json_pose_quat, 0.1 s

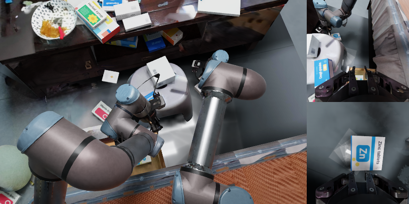R 683 -446 28, 10 14 -99, -47 88 7, 33. L 381 -98 405, -20 -33 -92, -97 -6 24, 32. Camera 67 2 1695, 31 -8 -95, -24 -97 0
{"right": {"position": [0.683, -0.446, 0.028], "rotation": [0.066, -0.239, 0.967, 0.054], "gripper": 0.033}, "left": {"position": [0.381, -0.098, 0.405], "rotation": [0.194, 0.727, -0.658, 0.035], "gripper": 0.032}}

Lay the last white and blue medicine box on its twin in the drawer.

{"right": {"position": [0.671, -0.458, 0.029], "rotation": [0.055, -0.202, 0.977, 0.043], "gripper": 0.032}, "left": {"position": [0.380, -0.109, 0.389], "rotation": [0.190, 0.727, -0.659, 0.037]}}
